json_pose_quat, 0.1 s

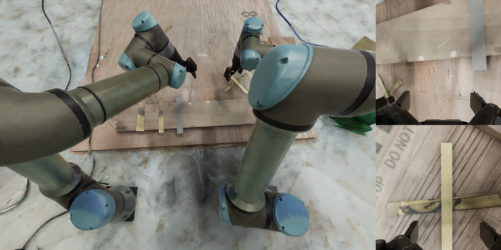R 662 -244 20, 0 0 -100, -59 81 1, 87. L 554 17 137, -3 -44 -90, 1 90 -44, 87. Camera 73 0 775, 36 1 -93, 2 -100 -1
{"right": {"position": [0.662, -0.244, 0.020], "rotation": [0.002, 0.310, -0.951, -0.003], "gripper": 0.087}, "left": {"position": [0.554, 0.017, 0.137], "rotation": [0.016, -0.008, -0.974, 0.228], "gripper": 0.087}}

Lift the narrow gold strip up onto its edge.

{"left": {"position": [0.509, -0.076, 0.117], "rotation": [0.016, -0.005, -0.972, 0.235], "gripper": 0.088}}
